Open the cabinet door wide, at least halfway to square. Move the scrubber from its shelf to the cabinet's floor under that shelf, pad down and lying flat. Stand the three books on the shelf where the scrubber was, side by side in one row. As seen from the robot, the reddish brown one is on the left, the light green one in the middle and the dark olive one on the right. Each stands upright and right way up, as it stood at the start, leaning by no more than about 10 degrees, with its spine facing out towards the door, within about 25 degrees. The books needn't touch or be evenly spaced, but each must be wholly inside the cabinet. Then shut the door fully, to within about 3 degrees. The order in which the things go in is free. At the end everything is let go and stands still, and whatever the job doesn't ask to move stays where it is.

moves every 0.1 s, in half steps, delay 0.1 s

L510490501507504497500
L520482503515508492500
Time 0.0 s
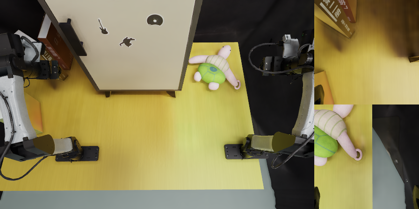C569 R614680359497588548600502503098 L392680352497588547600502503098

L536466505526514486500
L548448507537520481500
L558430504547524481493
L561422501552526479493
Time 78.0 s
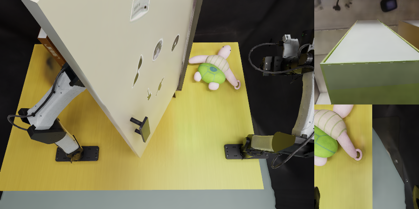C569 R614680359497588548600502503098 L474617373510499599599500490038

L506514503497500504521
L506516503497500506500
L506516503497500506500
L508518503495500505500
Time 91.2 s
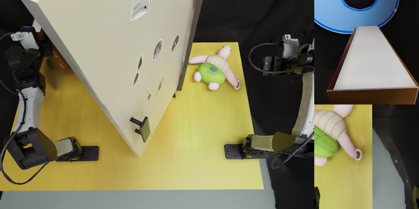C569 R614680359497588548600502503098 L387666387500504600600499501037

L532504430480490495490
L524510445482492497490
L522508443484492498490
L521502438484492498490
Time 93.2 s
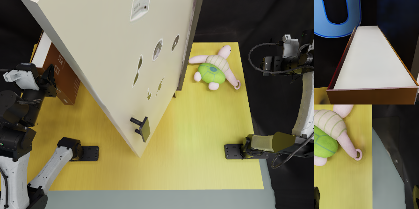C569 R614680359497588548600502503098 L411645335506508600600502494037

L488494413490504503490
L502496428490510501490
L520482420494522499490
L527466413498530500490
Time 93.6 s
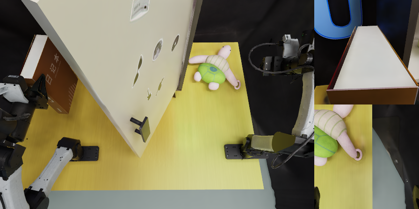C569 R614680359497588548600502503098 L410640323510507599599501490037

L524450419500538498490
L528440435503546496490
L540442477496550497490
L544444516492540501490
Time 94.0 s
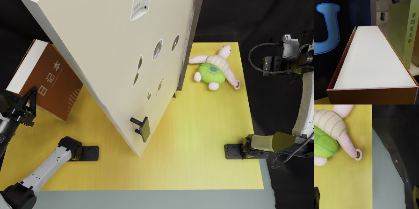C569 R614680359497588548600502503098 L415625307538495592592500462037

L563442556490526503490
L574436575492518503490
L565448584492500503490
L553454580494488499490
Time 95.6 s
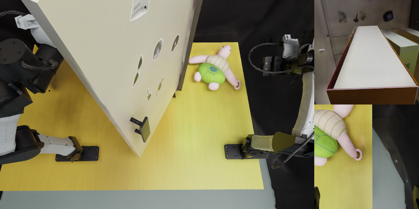C569 R614680359497588548600502503098 L449605347526502597597502474037

L526496568499472494490
L522500556499478496490
L515512563498480498490
L506516568498482498490
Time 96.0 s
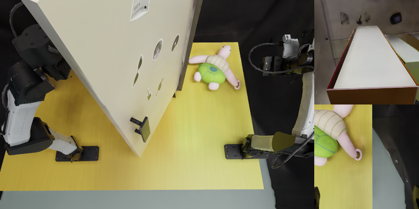C569 R614680359497588548600502503098 L455605357517502599599502483037

L499508561501482496490
L501506561501488494490
L500506555503492494490
L494502544503494494490
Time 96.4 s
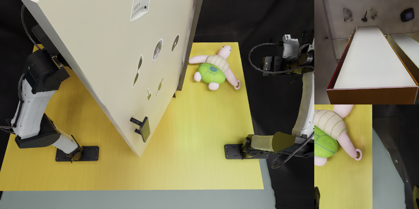C569 R614680359497588548600502503098 L455607367508502600600502492037

L495510532503496494490
L500522526
L503532525496498499490
L496524512496498499490
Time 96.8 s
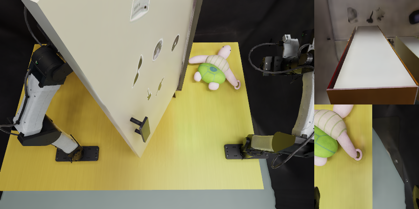C569 R614680359497588548600502503098 L455610373506501600600501494037

L492510499498500498490
L489510494
L487514494498498500490
L487516494496498499490
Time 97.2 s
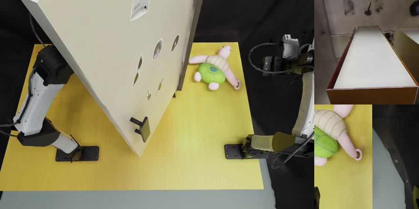C569 R614680359497588548600502503098 L455613373506502600600502493037

L488512496
L488508496
L488506496
L487502494
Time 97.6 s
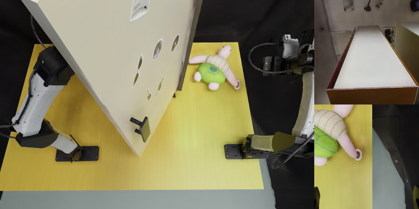C569 R614680359497588548600502503098 L455614373506503600600503493037

L487502494
L487502494
L488502496
L494504499
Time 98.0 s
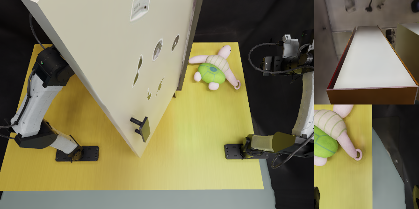C569 R614680359497588548600502503098 L454613373506503600600501494037

L498506500
L502508502
L502506502
L502506500
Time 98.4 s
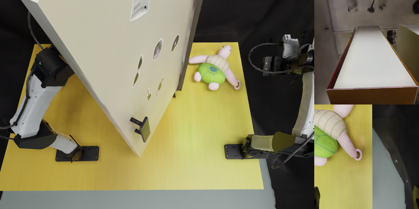C569 R614680359497588548600502503098 L454613373506503600600501494037

L502506500
L502506500
L502504500
L502504500
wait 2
R475498494506496503494 L502508500
R451496489510490503493 L502514500
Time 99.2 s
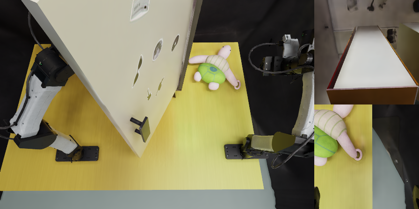C569 R614680359497588548600502504096 L454614372506503600600501494037

R426494481515486506485 L502512502500500502528
R417488476521484507488 L504512503498500502528
R422486479523486507494 L505512505497500504525
R424490479523486509487 L501514490497498506500
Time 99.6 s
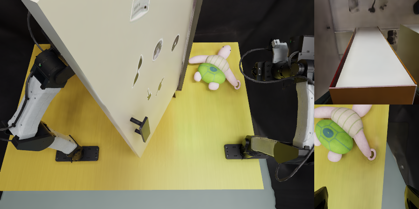C569 R600680354488584553599504516081 L453614372506502600600500494064

R426492481521486509488 L497514475495496505500
R422494479521484509493 L491514462495494505500
R447492490517490507500 L492512469495494505500
R449492489517490509488 L489520464495492507500
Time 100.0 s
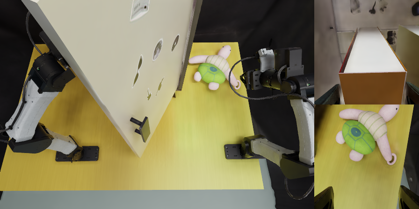C569 R586680348476579557595507530068 L452612367505500600600499495064

R445492486519488509488 L492528460493492509500
R430496478519482511494 L497534453491492509500
R425492473522480513488 L502536442490502511500
R427488473524480514488 L508542432490512513500
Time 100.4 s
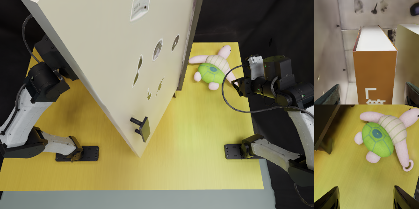C569 R576681343466574558590508542051 L451613358505500600600498495064

R432488478522484513493 L512548433488518514500
R432486478522484515488 L502548434488524514500
R430486478524484518488 L493552436488528516500
R434488478522484517494 L490556442487530518500
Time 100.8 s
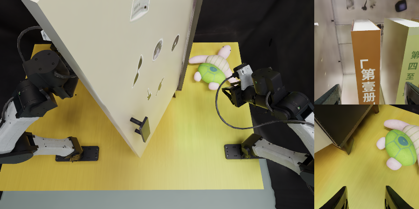C569 R564681335453567557582508557034 L450616346516502599599499484064

R436484479521486519488 L482556443488532516505
R438480479521486519488 L475558446490532517505
R435482474521486521494 L472566445487532518500
R453480487518492517500 L487558462489526519500
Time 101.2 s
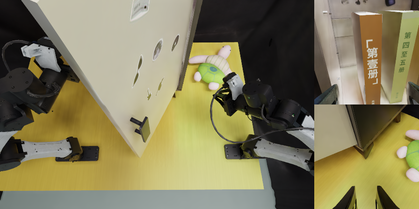C569 R554682328441560554572508569022 L441620336530504595595500470068

R452480485518492519488 L483554463490524517505
R447476478517490521488 L483562463489524519505
R434482464517484521494 L472572456489526521500
R451480477514490518500 L477556462490520517500
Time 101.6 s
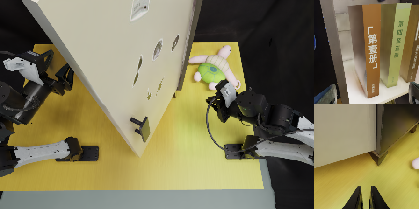C569 R545682322432554551563507577011 L434624328540505592592499460072

R451478475515492520489 L478554458492520515505
R444480468515490522489 L482558455492522515500
R432484452515482522500 L471566447491522517500
R450482471511490520500 L478552458492518515500
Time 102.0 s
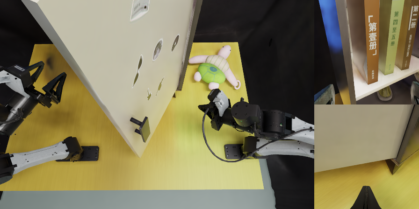C569 R537682314424547545554506584000 L426628321547504588588498453077

R449476472513492522500 L479548463494514513500
R443478463513488520500 L485552465494514515500
R431484448513482520500 L478554458494514513500
R447484464512488516500 L485544465494512513500
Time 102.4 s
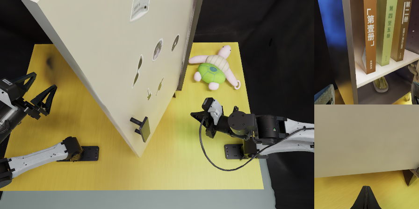C569 R529682306417540539545505589000 L420632314552503585585498448077

R446486468512490516500 L488538472496508512500
R440490465510488514500 L491536478496506512500
R432492454510482516500 L485536476499506510500
R446492468508488513500 L488530482499506510500
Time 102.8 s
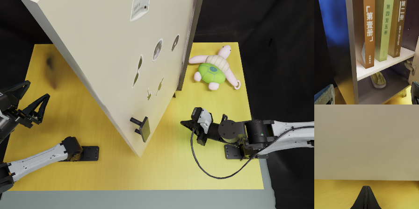C569 R520684300413537533537502593000 L416634309554501584584497446077

R448498482507490509500 L499528492496504512500
R449494493505492507500 L510526501494502515500
R446498496503492507500 L514526504494502515500
R450494497503494507500 L514524504494502515500
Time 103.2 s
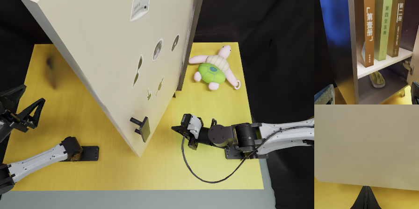C569 R513688297412538530532499595000 L414634308554500584584496446077

R465478501503496510500 L514522504494502513500
R471468506502500512500 L511520506496502512500
R474462512500502512500 L511514506497502510500
R473464516500504512500 L509508505497500508500
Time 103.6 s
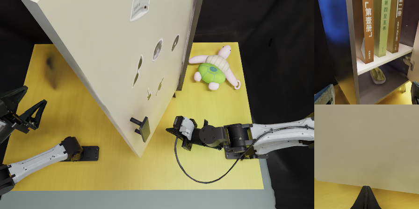C569 R509690297413539529531498595000 L414637307555504584584499445077

R475468517501504510500 L507504505
R477472517501502510500 L504500503
R475472517501502510500 L498496500
R478472515501502510500 L496494497
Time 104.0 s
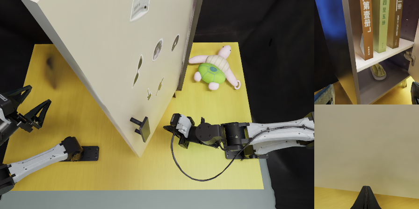C569 R507691300413540530532498595000 L416638308555507583583501445077

R480470509503502510500 L496494497
R485468506503500510500 L494494497
R487466504503500510500 L496494497
R487466504500500512500 L496494497
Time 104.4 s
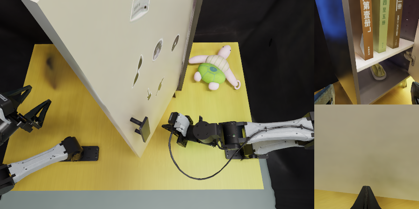C569 R506691300414540530532498595000 L416638308555507583583501445077

R487468504501502510500 L496494497
R489470505501502510500 L496494497
R489472505501502510500 L496496497
R495482503501502506500
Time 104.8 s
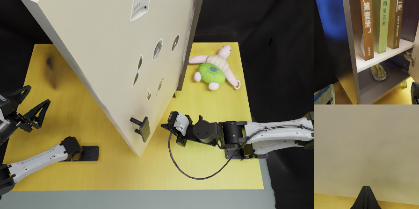C569 R505688300412537530532499595000 L416637308555507583584501445077

R497492504
hold
hold
hold
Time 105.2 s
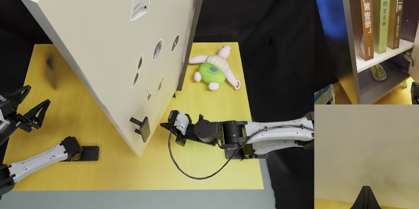C569 R504687301412536531533500595000 L416637308555507583584501445077

hold
hold
hold
hold
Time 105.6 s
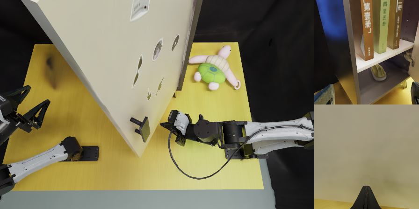C569 R504687301412536531533499594000 L415637308555506583584501445077

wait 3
R492500503
R481498505500498500500
R475498508
R472498510
R475498508
